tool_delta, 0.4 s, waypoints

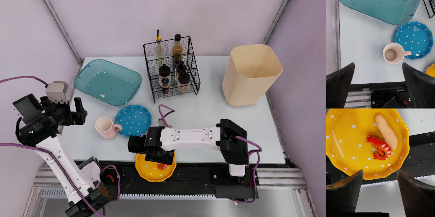R -44 850 254, 6 97 24, 98 -1 -20, 62. L -373 654 387, 7 58 81, 100 -1 -9, 86. Camera 943, -3 86 52, 100 4 0

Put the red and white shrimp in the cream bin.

R484503569499500501501 L500500500500500500500
